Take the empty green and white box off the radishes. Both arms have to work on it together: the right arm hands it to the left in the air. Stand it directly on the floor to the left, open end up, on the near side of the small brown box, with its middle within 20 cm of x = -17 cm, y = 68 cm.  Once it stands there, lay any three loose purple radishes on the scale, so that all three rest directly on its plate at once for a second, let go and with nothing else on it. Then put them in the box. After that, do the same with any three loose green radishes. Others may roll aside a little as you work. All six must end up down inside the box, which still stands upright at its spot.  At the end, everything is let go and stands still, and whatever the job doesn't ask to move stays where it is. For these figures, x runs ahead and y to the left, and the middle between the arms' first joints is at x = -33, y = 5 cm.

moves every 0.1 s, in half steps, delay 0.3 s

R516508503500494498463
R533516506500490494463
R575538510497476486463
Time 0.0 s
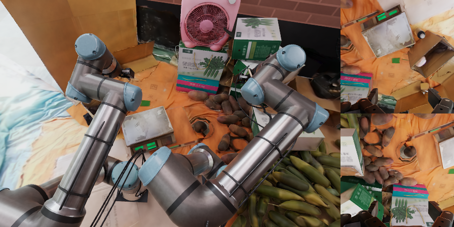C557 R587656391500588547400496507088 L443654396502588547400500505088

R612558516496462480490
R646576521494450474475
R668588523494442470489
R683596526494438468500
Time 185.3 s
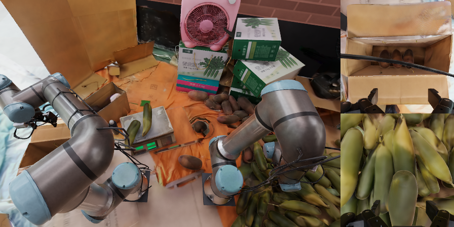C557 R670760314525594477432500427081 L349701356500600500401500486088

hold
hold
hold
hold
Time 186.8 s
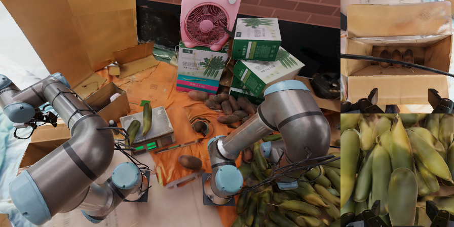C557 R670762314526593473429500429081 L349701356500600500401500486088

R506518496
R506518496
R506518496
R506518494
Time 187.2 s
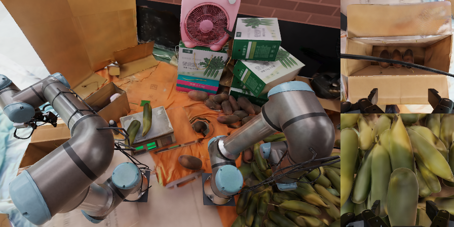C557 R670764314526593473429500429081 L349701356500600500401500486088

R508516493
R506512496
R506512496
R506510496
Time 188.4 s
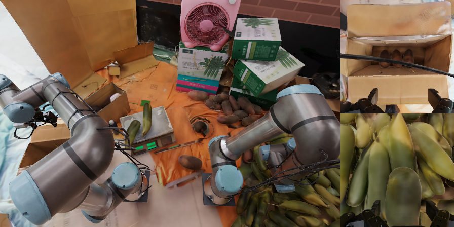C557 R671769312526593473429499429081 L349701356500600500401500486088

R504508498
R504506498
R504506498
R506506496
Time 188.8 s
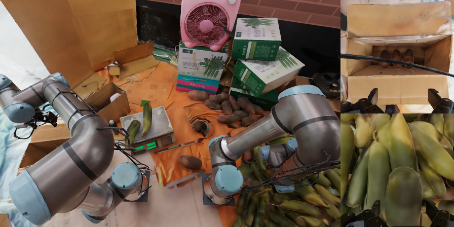C557 R672771312526593473429499429081 L349701356500600500401500486088

R506506496
R506506496
R504506498
R504504498
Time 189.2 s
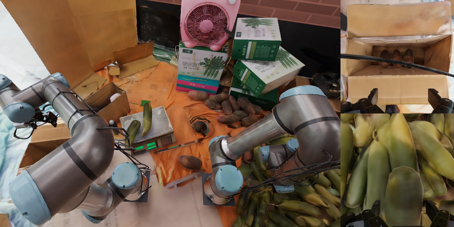C557 R672771312526593473429499429081 L349701356500600500401500486088

R504502498
R502502500500500498460
R502500500500500498460
R502500500500500498460
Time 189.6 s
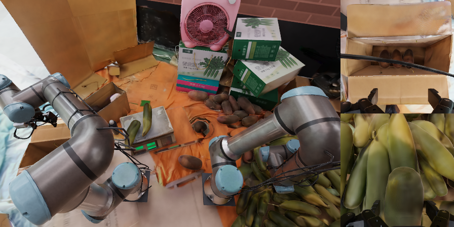C557 R672772311526593473429499429081 L349701356500600500401500486088

hold
R500500500500500500460
R500500500500500500460
R500500500500500500460
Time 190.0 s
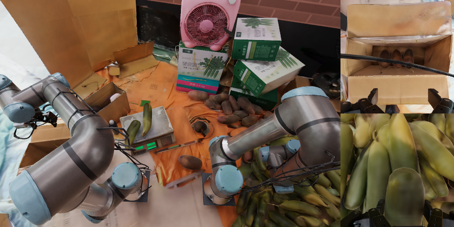C557 R673772311527593473429500429067 L349701356500600500401500486088

R500500500500500500460
hold
hold
hold
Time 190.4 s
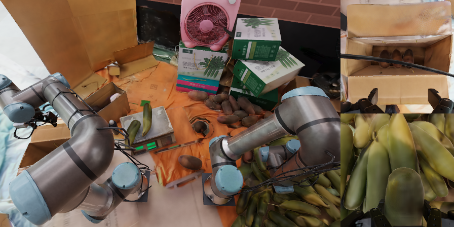C557 R673772311527593473429500429065 L349701356500600500401500486088

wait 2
R502480498
R506462496
R511424489
R517390485
R521366480
R522350478
R519344483
R515344487500496500490
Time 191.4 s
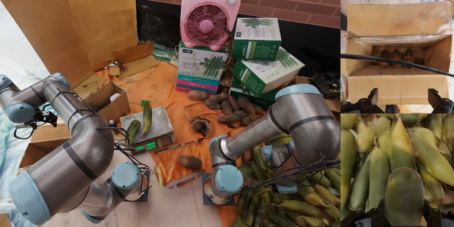C557 R674765310527593473429500429065 L349701356500600500401500486088

R480372526496482506490
R449400564495466510490
R408436613493448519490
R377464652490434523490
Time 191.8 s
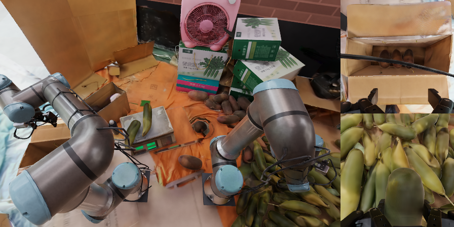C557 R676747308527593473430500429065 L349701356500600500401500486088

R355484676490424527490
R338498689488418529490
R328502688488416529490
R320506686486414529490
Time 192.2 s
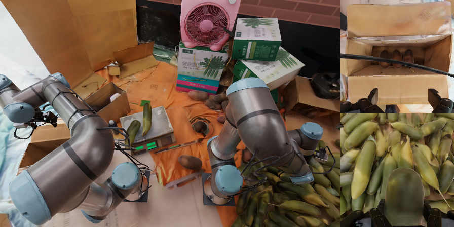C557 R667738320525594476444494417065 L349701356500600500401500486088

R311506677486412529490
R304506669486410531490
R297504658486408531490
R291504650486408533490
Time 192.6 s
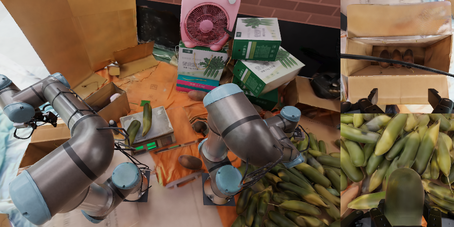C557 R648739343521596480477485404065 L349701356500600500401500486088

R282506639486406533490
R275506631486406533490
R269508624486406533490
R266508618486406533490
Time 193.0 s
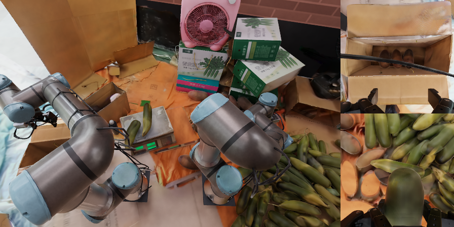C557 R624740363516597481516479404065 L349701356500600500401500486088

R264510610486408531490
R261512602488410531490
R260518590488416529490
R260522582488420527490
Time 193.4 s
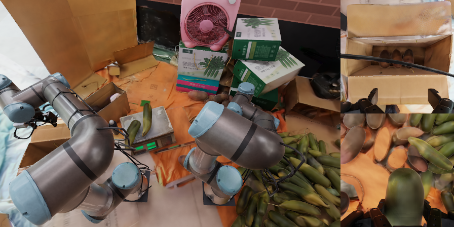C557 R597741378510598481555479419065 L349701356500600500401500486088

R258526569490426525490
R258530559490432523490
R257534549490436523490
R257538543492440521490
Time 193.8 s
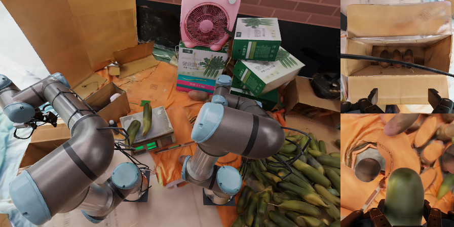C557 R569743390505598479582484445065 L349701356500600500401500486088

R258540536492444521490
R258542534491444519490
R262544532491446519490
R266544532491448519490
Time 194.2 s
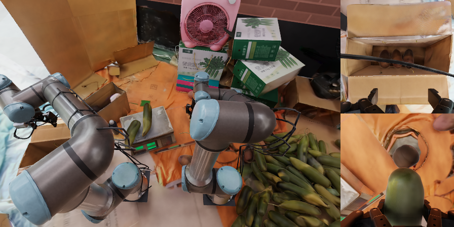C557 R540747397502597476595491470065 L349701356500600500401500486088

R298556529493458515490
R330568527495466512490
R371582524497478508490
R403594523498486504490
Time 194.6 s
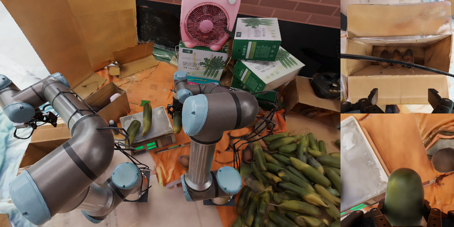C557 R512752402500596473600498492065 L349701356500600500401500486088

R431590521500492502490
R451582518
R467558513
R481536507
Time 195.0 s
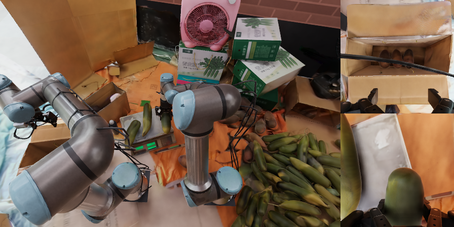C557 R495762405499596471600502503065 L349701356500600500401500486088

R488518503
R494508502
R496502500
hold
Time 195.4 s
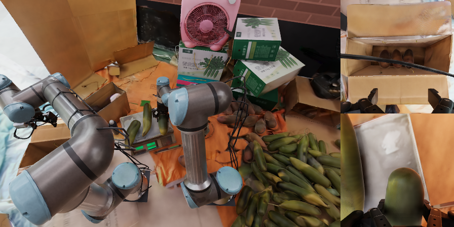C557 R491770407499596472600502504065 L349701356500600500401500486088

hold
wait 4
R500500500
R500502500
R500504500
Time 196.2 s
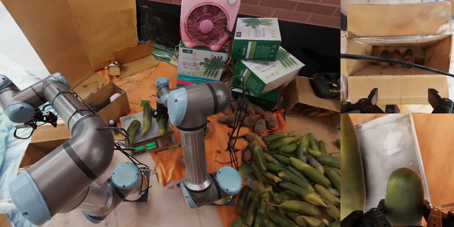C557 R490771407499596472600502504065 L349701356500600500401500486088

R500506500
R500508500
R500510500
R500512500
R500512500
R500512498
R500512498
R500512498
R502512498
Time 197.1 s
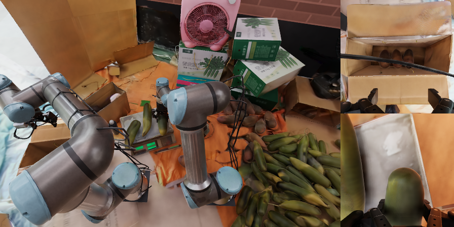C557 R490772407499596472600502504065 L349701356500600500401500486088

R502512498
R502512498
R502512498
R502512498
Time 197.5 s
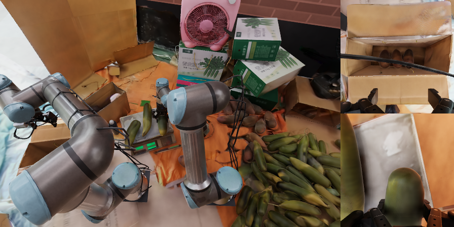C557 R490773407499596472600502504065 L349701356500600500401500486088

R500512498
R500512498
R500512498
R500510498
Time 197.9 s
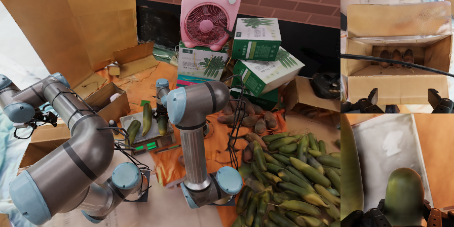C557 R490774407499596472600502504065 L349701356500600500401500486088

R502510498
R500500500
hold
R500498500
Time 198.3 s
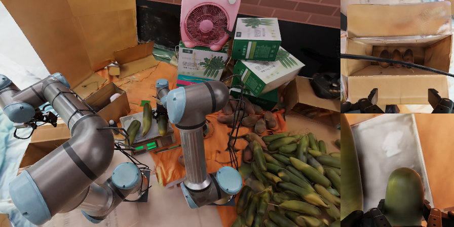C557 R490774407499596472600502504065 L349701356500600500401500486088

R502496500
hold
R502498500500500500518 L517500513498500500500
R502498502500500500518 L532500526494500500500
R502478502502500500518 L574500557488500499500
R502460502502500500518 L611498584482500499500
R502420502502500500516 L643498609476502498500
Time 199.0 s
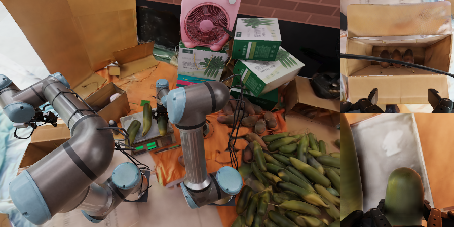C557 R490774407499596471600502504065 L349701356500600500401500486088

R502386500 L664498624472502498500
R538376493 L675496633470502498500
R571376485506500500500 L681494639470502498500
R620390473510500499500 L683496641468502498500
